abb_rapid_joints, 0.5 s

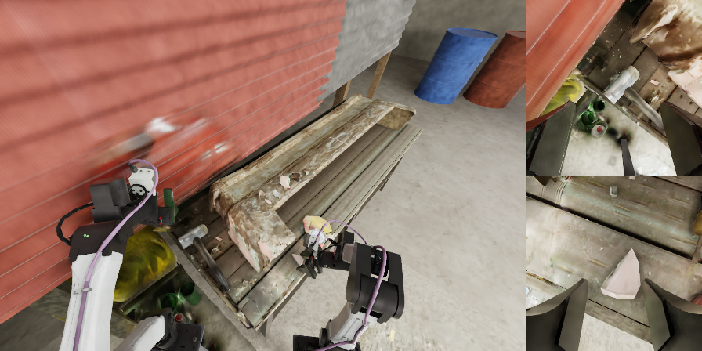R joints -13 100 41 -27 -63 -85, 278 -179 27, 24 86 -45, 96 -27 -2, 57. L joints 16 58 75 -50 14 9, 278 291 323, 85 -1 -53, -2 -100 0, 87. Camera -86 -47 869, 70 5 -71, 8 -100 1
T_ROB_R: MoveAbsJ [-13.5,100.4,41.1,-26.9,-63.1,-85.0], vmax, fine, tool0;
T_ROB_R: g_MoveTo 57.4;
T_ROB_L: MoveAbsJ [15.8,58.2,75.2,-50.4,14.0,8.9], vmax, fine, tool0;
T_ROB_L: g_MoveTo 86.8;

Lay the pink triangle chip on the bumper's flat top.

T_ROB_R: MoveAbsJ [-12.8,102.2,39.8,-20.5,-62.8,-83.3], vmax, fine, tool0;
T_ROB_R: g_MoveTo 58.1;
T_ROB_L: g_MoveTo 87.0;
